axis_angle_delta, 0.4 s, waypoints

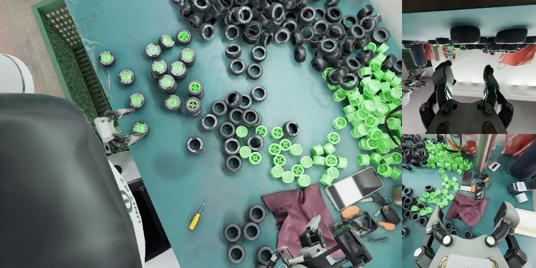R 463 -247 235, 81 11 -58, 15 -99 1, 120. L 154 231 77, 92 -8 -38, 8 100 0, 67. Camera 227 -46 1029, 8 18 -98, 91 -43 0

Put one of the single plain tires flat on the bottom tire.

left position: -1.7 0.6 2.4; rotation: 0.49 0.87 -0.05 0.4; gripper: 6.7
